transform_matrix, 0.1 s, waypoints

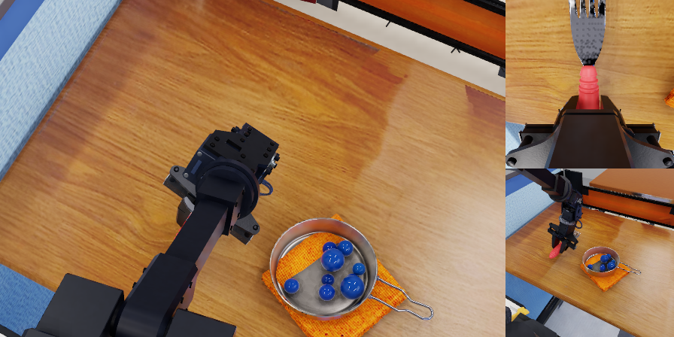R 277 101 42, -20 27 -94, -9 -96 -25, 23. Camera 58 -77 779, 37 20 -91, 47 -88 0
matrix: 0.975 -0.094 -0.203 0.277 -0.037 -0.963 0.268 0.101 -0.221 -0.254 -0.942 0.042; gripper: 0.023

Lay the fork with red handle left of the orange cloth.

matrix: 0.975 -0.053 -0.214 0.271 0.005 -0.966 0.260 0.096 -0.221 -0.254 -0.942 0.038; gripper: 0.000
